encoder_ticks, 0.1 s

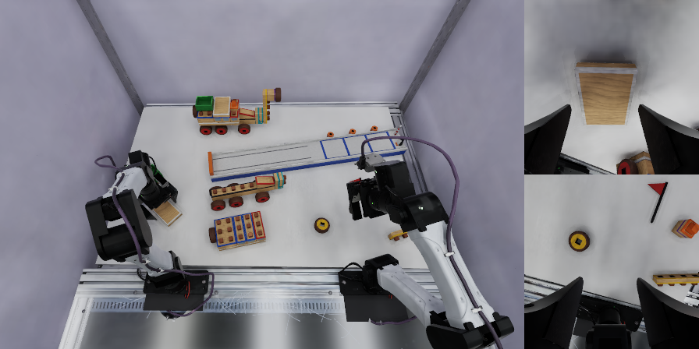R joints 17 47 58 -67 1 0, 177 -255 198, 56 15 -82, 27 -96 2, 66. L joints 19 90 52 -44 -5 -30, 244 384 34, 12 13 -98, 77 -64 1, 82. Camera -173 15 960, 51 2 -86, 1 -100 -2
2236,2583,2710,1291,2061,2047,66,2261,3068,2638,1548,1988,1701,82

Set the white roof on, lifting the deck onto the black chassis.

2236,2583,2710,1291,2061,2047,66,2259,3094,2623,1579,1989,1702,82
